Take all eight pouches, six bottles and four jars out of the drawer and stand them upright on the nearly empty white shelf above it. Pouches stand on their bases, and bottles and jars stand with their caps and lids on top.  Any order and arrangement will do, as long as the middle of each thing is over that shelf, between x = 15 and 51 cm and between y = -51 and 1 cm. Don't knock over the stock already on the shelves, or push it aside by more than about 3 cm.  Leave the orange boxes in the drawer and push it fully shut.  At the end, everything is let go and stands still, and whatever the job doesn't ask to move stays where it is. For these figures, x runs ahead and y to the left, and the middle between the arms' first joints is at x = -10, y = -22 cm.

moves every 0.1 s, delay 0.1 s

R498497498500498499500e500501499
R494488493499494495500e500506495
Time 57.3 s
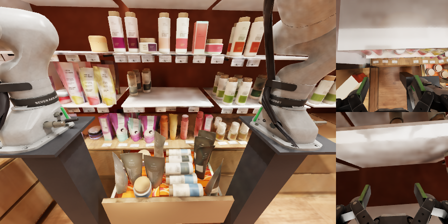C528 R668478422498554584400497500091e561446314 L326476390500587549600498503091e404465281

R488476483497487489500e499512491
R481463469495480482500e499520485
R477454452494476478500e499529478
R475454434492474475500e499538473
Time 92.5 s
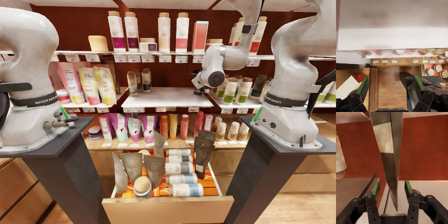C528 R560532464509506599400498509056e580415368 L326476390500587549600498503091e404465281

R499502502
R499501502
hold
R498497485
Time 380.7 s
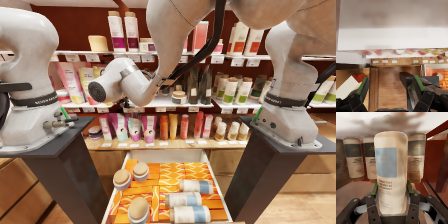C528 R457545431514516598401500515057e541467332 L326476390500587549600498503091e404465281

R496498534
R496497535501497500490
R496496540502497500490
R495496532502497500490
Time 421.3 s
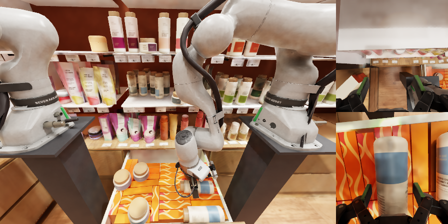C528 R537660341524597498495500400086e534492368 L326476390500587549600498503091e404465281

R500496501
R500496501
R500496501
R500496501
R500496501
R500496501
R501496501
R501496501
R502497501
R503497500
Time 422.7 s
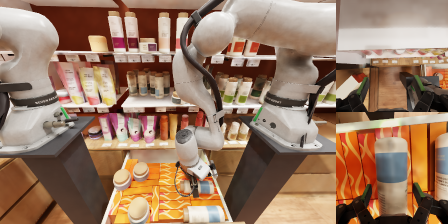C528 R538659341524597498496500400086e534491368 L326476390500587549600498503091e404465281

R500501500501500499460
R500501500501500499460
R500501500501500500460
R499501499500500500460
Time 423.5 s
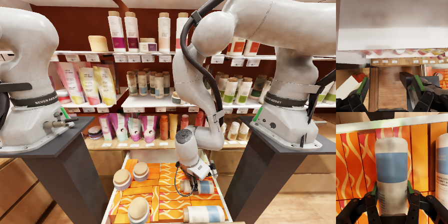C528 R538659341524597499495500400058e534490368 L326476390500587549600498503091e404465281

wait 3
R499486499
R498471499
R485456501503502502490
R474442505506505504490
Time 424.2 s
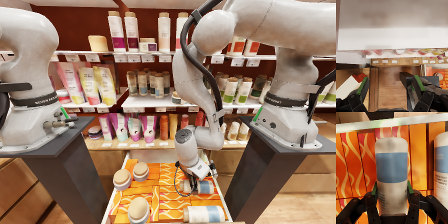C528 R536656340524597499495500400058e535486368 L326476390500587549600498503091e404465281

R464434514511510507490
R461431520515514510490
R463433525518517512490
R465436528519518514490
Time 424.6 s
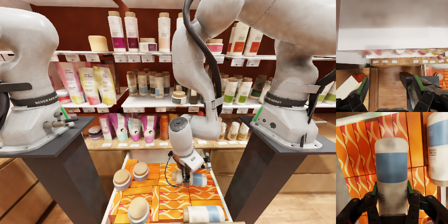C528 R523640345516598507484510402057e536472364 L326476390500587549600498503091e404465281

R466439528520518514490
R466441527519518515490
R465443526519519515490
R465444527518519515490
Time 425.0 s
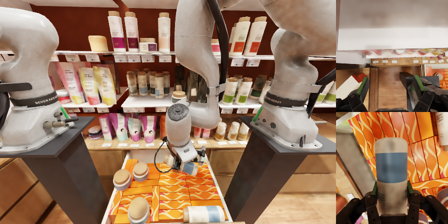C528 R513625354506597525466525409057e540457352 L326476390500587549600498503091e404465281

R464445527518519515490
R464445526518519516490
R464445525518519516490
R464446523518518517490
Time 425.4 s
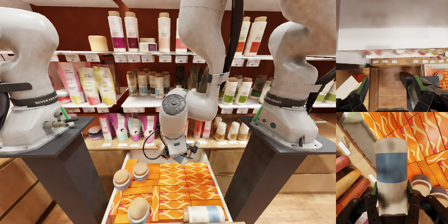C528 R503611362500591542446536424057e546447345 L326476390500587549600498503091e404465281

R463446522518518517490
R461447522518518517490
R458448521518518517490
R455449520517517518490
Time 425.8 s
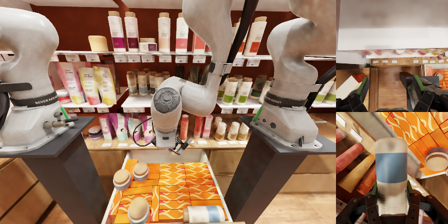C528 R495597370498581559429541442057e551442339 L326476390500587549600498503091e404465281

R454451520518517518490
R454451520518517519490
R454452519518517519490
R454452518518516519490
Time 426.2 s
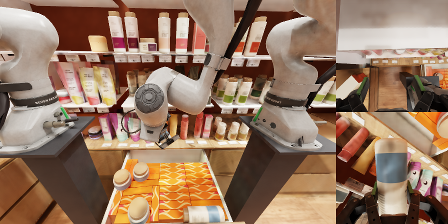C528 R486583377500568573415539463057e553441336 L326476390500587549600498503091e404465281

R453454518519516518490
R452456518520516518490
R451459518520516519490
R449462518521515519490
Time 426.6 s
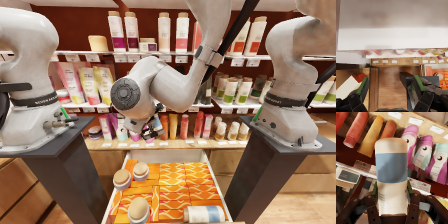C528 R478569384506555583406531486057e553443333 L326476390500587549600498503091e404465281

R448463518521515519490
R448462517522515519490
R448461519522515519490
R447459520523515519490
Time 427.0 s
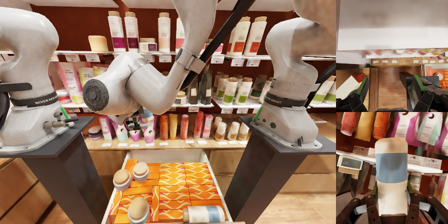C528 R470557391516540590402520508057e549450330 L326476390500587549600498503091e404465281

R453464526521512517490
R458470531518509516490
R467482523513505512490
R477489528509502509490
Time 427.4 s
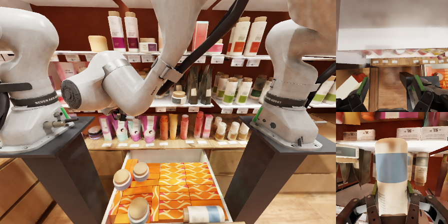C528 R463549400524528593403508523057e545459330 L326476390500587549600498503091e404465281

R485493533507499507490
R490493539506498507490
R488493532505497507490
R489493535505495506490
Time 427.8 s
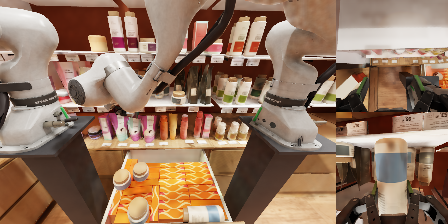C528 R465549410528527592404506527057e543461333 L326476390500587549600498503091e404465281

R489492537505494506490
R490491542505494505490
R489489535505494505490
R489488537504494505490
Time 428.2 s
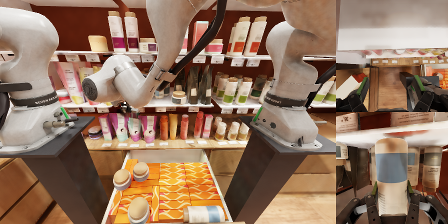C528 R467550421529526592404505529057e542461337 L326476390500587549600498503091e404465281

R489488538504493505490
R490487542504493505490
R490487534504493505490
R490486533503493505490
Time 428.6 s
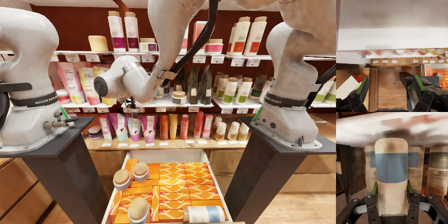C528 R470550433529526592404505528057e541460340 L326476390500587549600498503091e404465281

R489486530503493506490
R489486528503493506490
R488486526503494505490
R488486522504494505490
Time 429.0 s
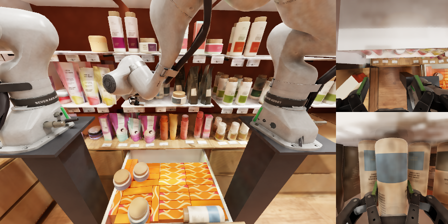C528 R472551442529526592404505528057e540460343 L326476390500587549600498503091e404465281

R485486514504493505490
R483489510504493505490e501495504
R482491507504493505490e501497503
R483494506503493505490
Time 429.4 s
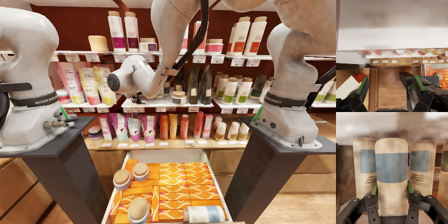C528 R473551446528525593404504528057e540460345 L326476390500587549600498503091e404465281

R483496507503494504490
R484497508503494504490
R484498508503494504490
R483497508503494504490
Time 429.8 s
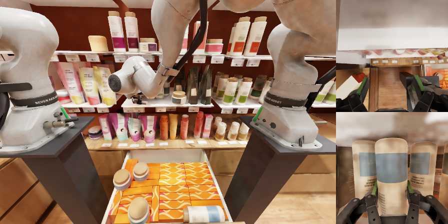C528 R473552447528526592404505528057e540460346 L326476390500587549600498503091e404465281

R482496506504494504490
R482495506504494504490
R482495505504494504490
R482495505504494504490
R482495505504494504490
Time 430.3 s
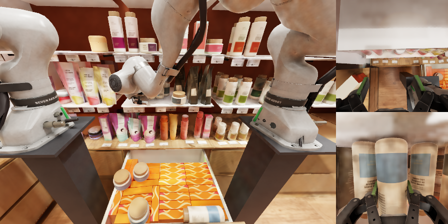C528 R473552447528526592404505528057e540460347 L326476390500587549600498503091e404465281

R482495505504494504490
R485495505504495504490
R489496503503496503490
R492497502502498501490
